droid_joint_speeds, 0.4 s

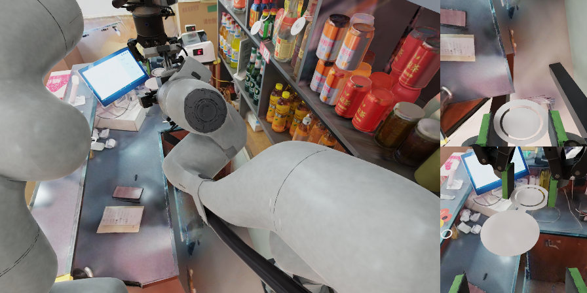R joints -7 -43 42 -156 5 181 27, 456 14 756, 88 18 -44, 20 -98 0, 83. L joints -8 15 -20 -73 5 87 -16, 572 15 759, 0 0 -100, -17 -98 1, 51. Camera -129 6 1144, 65 -18 -74, -26 -97 0

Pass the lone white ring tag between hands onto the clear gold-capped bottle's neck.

[-0.36, 0.25, 0.25, 0.22, -0.02, 0.12, -0.01, 0.06, 0.01, 0.00, -0.01, 0.00, 0.00, -0.01, 0.00, 0.60]
